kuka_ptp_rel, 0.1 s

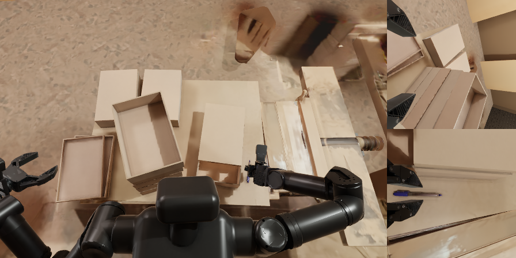R joints 93 -107 -43 -120 -113 -1 -42, 334 -322 86, 34 -4 -94, -12 -99 0, 25. L joints 28 36 77 -119 11 48 -94, 264 550 427, 71 -41 -57, -49 -87 2, 103. Camera 1 -33 1341, 40 2 -91, 2 -100 -1

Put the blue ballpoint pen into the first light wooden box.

R: PTP_REL {A1 1.03, A2 -0.65, A3 0.08, A4 0.89, A5 0.00, A6 -1.37, A7 0.90}
R: GRIP(25.0)
